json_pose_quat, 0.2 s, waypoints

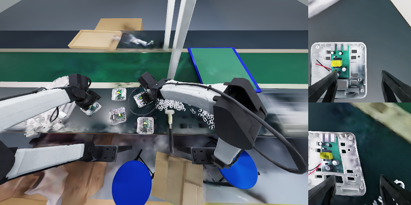R 343 38 46, 36 25 -90, 58 -81 1, 64. L 295 413 55, 27 39 -88, 82 -57 0, 65. Camera 57 -5 562, 42 2 -91, 2 -100 -1
{"right": {"position": [0.343, 0.038, 0.046], "rotation": [0.065, -0.928, -0.298, -0.215], "gripper": 0.064}, "left": {"position": [0.295, 0.413, 0.055], "rotation": [0.112, -0.860, -0.449, -0.215], "gripper": 0.065}}

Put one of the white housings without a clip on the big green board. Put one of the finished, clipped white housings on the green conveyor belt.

{"right": {"position": [0.347, 0.048, 0.051], "rotation": [0.073, -0.923, -0.304, -0.226], "gripper": 0.063}, "left": {"position": [0.295, 0.413, 0.054], "rotation": [0.112, -0.861, -0.447, -0.213], "gripper": 0.064}}
